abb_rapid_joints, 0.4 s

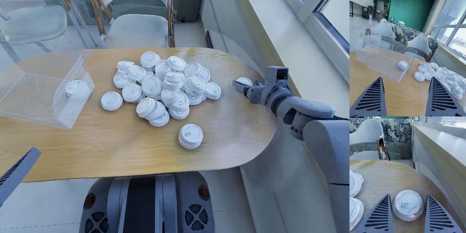R joints -65 -33 6 -94 30 -46 4, 686 -425 26, 82 -1 -57, 0 -100 0, 90. L joints 141 -16 -8 -168 -17 32 -11, 358 250 186, 93 -2 -35, 10 -94 32, 119. Camera 254 -87 545, 48 -5 -88, -6 -100 3
T_ROB_R: MoveAbsJ [-65.3,-32.6,6.3,-93.6,30.2,-45.9,3.7], vmax, fine, tool0;
T_ROB_R: g_MoveTo 90.3;
T_ROB_L: MoveAbsJ [140.9,-16.4,-8.3,-168.5,-17.0,31.8,-10.9], vmax, fine, tool0;
T_ROB_L: g_MoveTo 118.9;

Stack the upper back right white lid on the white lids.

T_ROB_R: MoveAbsJ [-65.3,-32.4,6.2,-93.3,30.1,-45.6,3.7], vmax, fine, tool0;
T_ROB_R: g_MoveTo 55.2;
